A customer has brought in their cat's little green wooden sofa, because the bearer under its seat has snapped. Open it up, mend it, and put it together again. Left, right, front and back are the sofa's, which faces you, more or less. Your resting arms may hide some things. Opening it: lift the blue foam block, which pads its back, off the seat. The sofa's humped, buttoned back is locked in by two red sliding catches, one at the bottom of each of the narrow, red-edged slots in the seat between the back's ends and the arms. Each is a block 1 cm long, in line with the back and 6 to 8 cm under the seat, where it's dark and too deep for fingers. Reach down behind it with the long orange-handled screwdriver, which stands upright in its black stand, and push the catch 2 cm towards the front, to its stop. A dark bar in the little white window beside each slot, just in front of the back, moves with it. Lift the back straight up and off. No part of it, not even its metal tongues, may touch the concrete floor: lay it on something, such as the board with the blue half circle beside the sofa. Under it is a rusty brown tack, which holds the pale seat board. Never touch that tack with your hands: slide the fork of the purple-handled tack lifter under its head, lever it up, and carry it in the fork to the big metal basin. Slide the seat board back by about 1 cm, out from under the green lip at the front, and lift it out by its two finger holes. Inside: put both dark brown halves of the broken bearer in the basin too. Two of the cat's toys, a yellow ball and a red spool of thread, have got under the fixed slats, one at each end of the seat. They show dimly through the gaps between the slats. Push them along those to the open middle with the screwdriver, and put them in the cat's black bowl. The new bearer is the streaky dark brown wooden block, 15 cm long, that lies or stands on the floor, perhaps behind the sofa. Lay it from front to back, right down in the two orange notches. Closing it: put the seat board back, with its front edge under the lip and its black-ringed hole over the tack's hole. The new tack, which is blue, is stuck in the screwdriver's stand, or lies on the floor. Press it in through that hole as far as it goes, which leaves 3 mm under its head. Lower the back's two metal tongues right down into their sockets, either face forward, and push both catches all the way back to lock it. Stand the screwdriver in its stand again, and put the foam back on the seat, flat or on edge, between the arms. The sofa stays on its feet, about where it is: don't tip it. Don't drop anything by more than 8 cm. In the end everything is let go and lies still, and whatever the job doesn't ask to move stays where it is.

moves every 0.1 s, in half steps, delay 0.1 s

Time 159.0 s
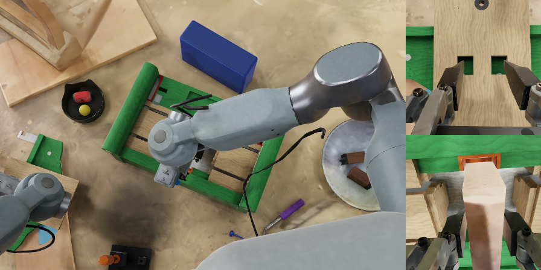C574 R488772318508598520408500539034e561658317 L379779292455588516533499594043e380647226

R504524501e507534483
R502520500e507536481
R501516494
R498510500
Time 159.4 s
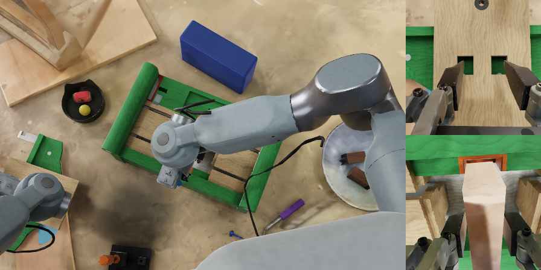C574 R489776318508598520408500539034e563663314 L379779292455588516533499594043e380647226

R496510501
R496512499e500524486
R498512500e503526484
R498508498
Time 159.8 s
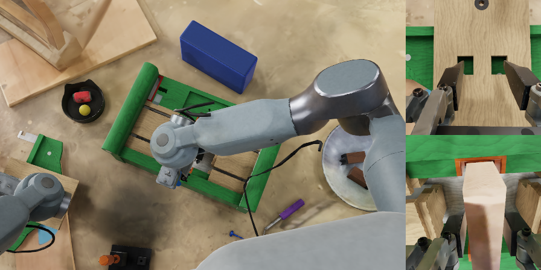C574 R488778318508598520408500539034e563665313 L379779292455588516533499594043e380647226

hold
hold
hold
R498510500
R498522498
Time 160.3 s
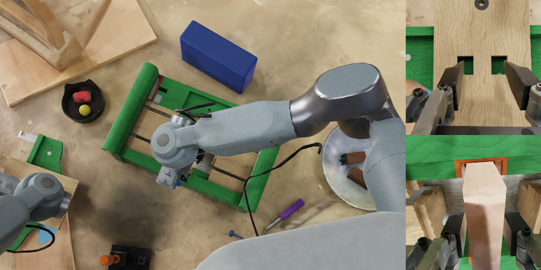C574 R488779319508598520408500539034e563667312 L379779292455588516533499594043e380647226

R498526498
R498526498
R498522500e499528480
R498518498e501530480
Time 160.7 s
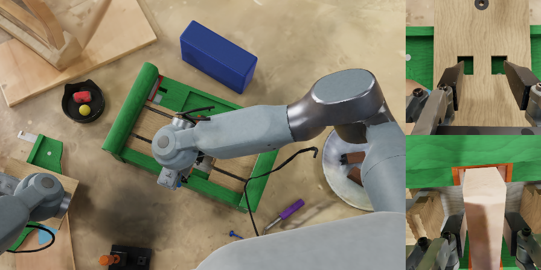C574 R488784319508598520408500539034e562669310 L379779292455588516533499594043e380647226

R499510496
hold
hold
hold
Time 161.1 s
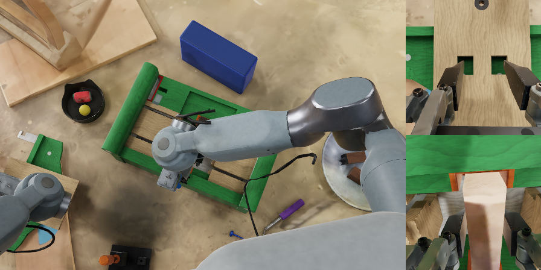C574 R488785318508598520408500539034e563672308 L379779292455588516533499594043e380647226

hold
R500500500498500498523
R500500500498500498523
R500500500500500500517
R498500500500500500505
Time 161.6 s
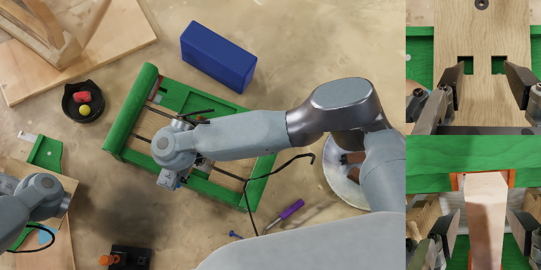C574 R488786318509598519408501539053e562672308 L379779292455588516533499594043e380647226

hold
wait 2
R500478500 L500518502498500498500
R500458500 L499536504
R498432500 L497550504498498500500
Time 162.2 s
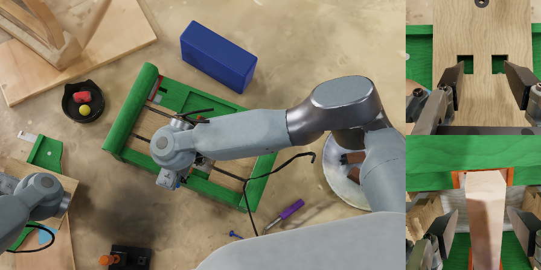C574 R488784318509598519408501539055e562672308 L379780292456588516533499594043e380647226

R500418500 L496554499
R496428499e519474518 L496544499
R496446499e514482511 L494536497
R498474498 L498520500
